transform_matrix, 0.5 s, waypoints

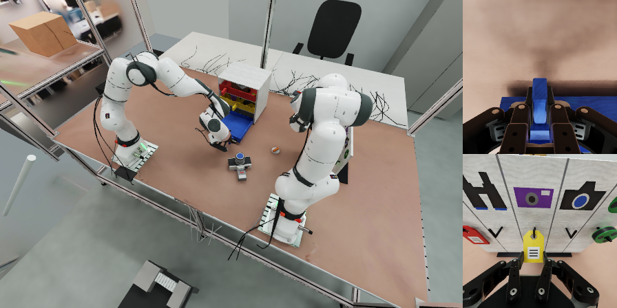R 488 -602 154, 7 -73 -68, -100 -9 0, 47. L 310 -32 41, 49 -3 -87, 6 100 0, 15. Camera -466 -403 1069, 53 25 -81, 43 -90 0
right matrix: 0.057 -0.996 0.065 0.488 -0.674 -0.086 -0.734 -0.602 0.736 -0.002 -0.677 0.154; gripper: 0.047
left matrix: -0.870 0.062 0.490 0.310 0.054 0.998 -0.030 -0.032 -0.491 0.000 -0.871 0.041; gripper: 0.015

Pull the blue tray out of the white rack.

right matrix: 0.059 -0.996 0.064 0.487 -0.674 -0.087 -0.734 -0.601 0.737 0.000 -0.676 0.152; gripper: 0.066
left matrix: -0.866 0.058 0.496 0.317 0.053 0.998 -0.024 -0.029 -0.497 0.005 -0.868 0.044; gripper: 0.000
